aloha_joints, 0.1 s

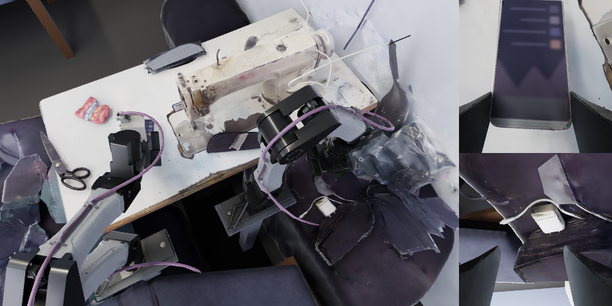R joints -91 91 48 -50 -3 -73, -26 -413 16, 6 4 -100, -29 -95 -6, 66. L joints -35 59 23 2 -16 -3, 268 59 89, 81 -23 -53, -33 -94 -12, 76. Camera -203 -9 857, 40 -19 -90, -44 -90 -1
[-0.613, 1.031, 0.403, 0.035, -0.282, -0.050, 0.87, -1.586, 1.585, 0.838, -0.867, -0.059, -1.283, 0.75]

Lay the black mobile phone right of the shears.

[-0.545, 1.114, 0.372, 0.165, -0.447, -0.156, 0.71, -1.699, 1.633, 0.749, -0.733, -0.007, -1.656, 0.76]
